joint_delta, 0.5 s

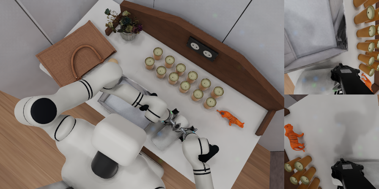R joints 15 107 59 101 23 -79 -32, 290 -167 34, 23 12 -96, -95 23 -20, 0. L joints -72 -120 150 65 -43 -58 -168, 315 -76 35, 26 -22 -94, 93 -21 31, 0. Camera 76 -66 1118, 22 17 -96, 59 -81 -1

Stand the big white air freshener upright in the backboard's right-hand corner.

R514503518522520488498500 L487506479522489500502500
